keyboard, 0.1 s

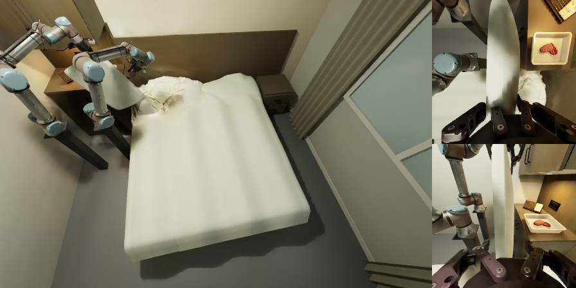R -778 1066 1366, -82 56 -13, -15 0 99, 87. L -981 915 1330, 18 98 3, -14 0 99, 44. Camera 1695, 4 86 51, 100 -4 0

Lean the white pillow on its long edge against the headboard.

R> a7 f5 s1 L> x39
